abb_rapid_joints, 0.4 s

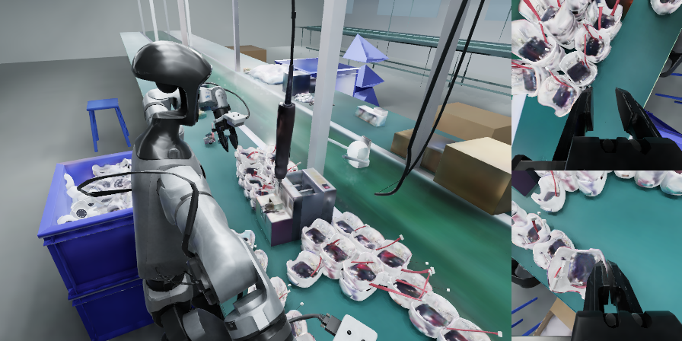R joints -16 -96 83 38 102 -33 69, 164 -389 73, 49 44 -75, 55 -83 -13, 4. L joints -92 111 -88 4 -39 12 -79, 224 296 155, 13 -39 -91, -93 -37 3, 31. Camera -50 -572 583, 34 80 -50, 92 -39 0
T_ROB_R: MoveAbsJ [-16.2,-96.3,83.1,37.8,101.9,-33.1,68.7], vmax, fine, tool0;
T_ROB_R: g_MoveTo 4.5;
T_ROB_L: MoveAbsJ [-91.9,111.2,-87.7,4.1,-39.3,11.8,-78.9], vmax, fine, tool0;
T_ROB_L: g_MoveTo 30.9;

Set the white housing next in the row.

T_ROB_R: MoveAbsJ [-8.3,-89.5,70.7,46.8,96.3,-30.5,69.3], vmax, fine, tool0;
T_ROB_R: g_MoveTo 0.0;
T_ROB_L: MoveAbsJ [-92.4,106.9,-86.6,10.0,-36.2,17.3,-79.5], vmax, fine, tool0;
T_ROB_L: g_MoveTo 31.8;
